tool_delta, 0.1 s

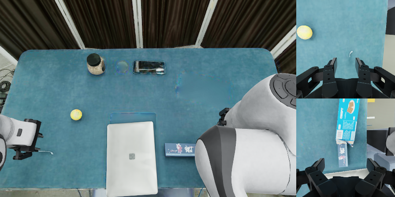R 208 577 102, 1 100 -4, -6 -4 -100, 85. L -418 701 121, 0 100 1, -5 1 -100, 38. Camera 876, -1 92 39, 100 2 0

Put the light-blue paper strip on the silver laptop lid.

L475508537499499501499
